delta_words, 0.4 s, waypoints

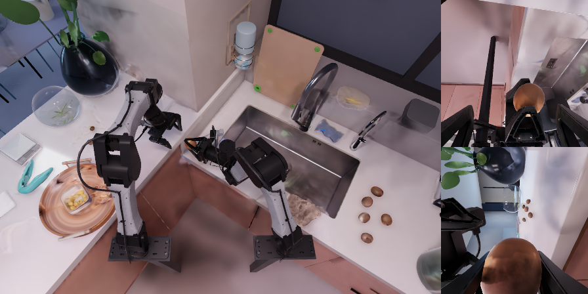R -118 874 507, -89 6 45, 7 100 1, 44. L -172 828 508, 39 91 -12, 42 -6 90, 80. Camera 968, 1 87 49, 100 -1 0

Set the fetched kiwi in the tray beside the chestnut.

R left 7 up 12 away 5 tipaway 2 cw 1 tipleft 2 close 5 L right 14 up 4 away 6 tipnear 1 cw 2 tipright 1 open 1
